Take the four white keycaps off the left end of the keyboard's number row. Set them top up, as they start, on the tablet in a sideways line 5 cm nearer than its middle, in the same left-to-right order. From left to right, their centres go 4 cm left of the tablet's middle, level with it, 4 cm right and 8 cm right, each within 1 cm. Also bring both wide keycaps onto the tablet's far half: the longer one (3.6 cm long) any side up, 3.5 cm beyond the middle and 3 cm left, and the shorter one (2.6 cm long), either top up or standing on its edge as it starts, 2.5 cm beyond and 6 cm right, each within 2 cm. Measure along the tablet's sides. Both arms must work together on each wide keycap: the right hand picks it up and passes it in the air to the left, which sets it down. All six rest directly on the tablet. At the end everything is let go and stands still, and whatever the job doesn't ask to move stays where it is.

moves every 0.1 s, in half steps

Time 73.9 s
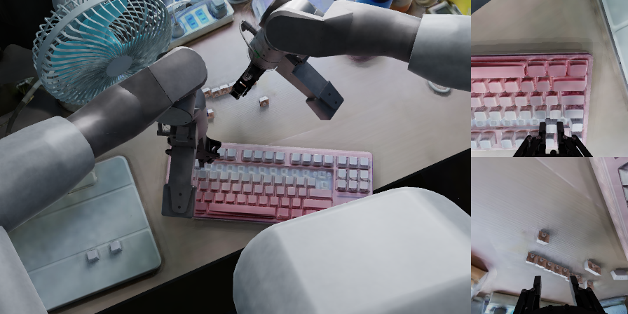C567 R508729379475595518441499419038e597651340 L488735343500600500400500507013e437638289

L499454497
L499462504
L501484504
hold
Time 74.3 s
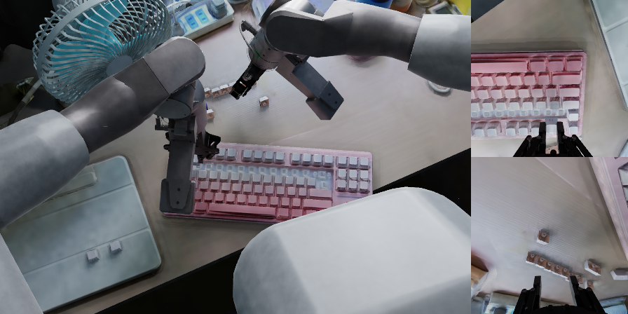C567 R508729379475595518441499419038e597651340 L488730343500600500400500507013e436634288

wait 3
L485490488502496501490
L472480478502494501490
L440486452500486500490
L418498432500480500490
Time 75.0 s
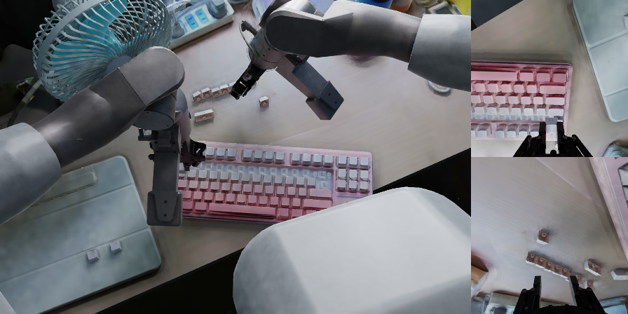C567 R508729379475595518441499419038e597651340 L480727336500600501400500500013e428632281

L401504418498478499490
L403502414500476500490
L402502416499476502490
L403504412498476499490
